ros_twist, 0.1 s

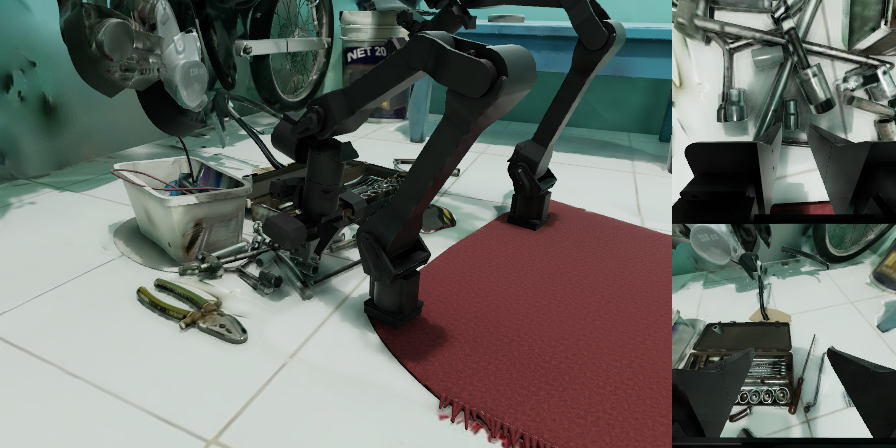R 354 -217 289, 75 3 -66, 3 -100 -1, 86. L 176 225 41, 21 0 -98, 3 -100 1, 27. Camera -348 712 409, 64 -66 -40, -72 -70 0

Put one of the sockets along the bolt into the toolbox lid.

right_twist: {linear: {x: 0.000, y: 0.000, z: 0.000}, angular: {x: 0.00, y: 0.00, z: 0.00}}
right_gripper: {position: 0.086}
left_twist: {linear: {x: 0.002, y: 0.000, z: -0.046}, angular: {x: 0.00, y: 0.00, z: 0.00}}
left_gripper: {position: 0.029}
